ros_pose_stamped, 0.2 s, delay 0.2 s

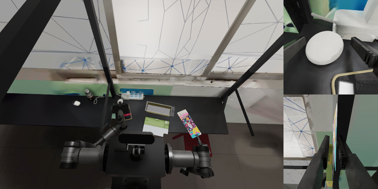R 266 -543 5, 98 22 0, 0 0 -100, 13. L 593 188 25, 86 12 -50, 14 -99 0, 73. Camera -134 -8 1361, 52 -1 -85, 2 -100 3
right_pose: {position: {x: 0.2661, y: -0.5432, z: 0.0048}, orientation: {x: -0.553, y: 0.441, z: -0.442, w: 0.551}}
right_gripper: {position: 0.0129}
left_pose: {position: {x: 0.5930, y: 0.1876, z: 0.0247}, orientation: {x: -0.864, y: -0.060, z: -0.499, w: 0.033}}
left_gripper: {position: 0.0727}

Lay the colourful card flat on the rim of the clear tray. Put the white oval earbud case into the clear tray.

right_pose: {position: {x: 0.2665, y: -0.5433, z: 0.0048}, orientation: {x: -0.553, y: 0.441, z: -0.442, w: 0.551}}
right_gripper: {position: 0.0000}
left_pose: {position: {x: 0.5934, y: 0.1881, z: 0.0215}, orientation: {x: -0.864, y: -0.059, z: -0.500, w: 0.034}}
left_gripper: {position: 0.0526}
